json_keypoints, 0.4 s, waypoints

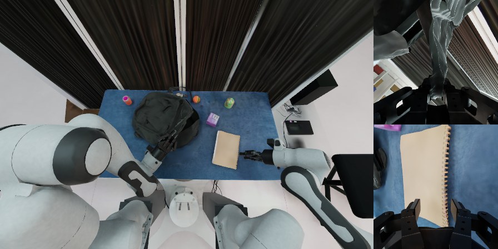R 321 -326 68, 14 63 -76, -16 -75 -65, 47. L 410 66 125, 80 -58 10, 40 67 63, 11. Camera 187 1 848, 36 0 -93, 4 -100 1
{"right": {"points": [304.2, -401.6, 159.1, 326.4, -300.9, 89.2, 315.4, -350.9, 45.9]}, "left": {"points": [313.2, 135.7, 112.9, 416.1, 76.0, 135.2, 403.5, 55.2, 115.7]}}

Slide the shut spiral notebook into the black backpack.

{"right": {"points": [303.8, -400.1, 152.9, 324.9, -299.5, 82.5, 314.4, -349.8, 39.4]}, "left": {"points": [312.3, 136.7, 113.6, 412.9, 73.5, 133.3, 404.7, 59.8, 120.4]}}
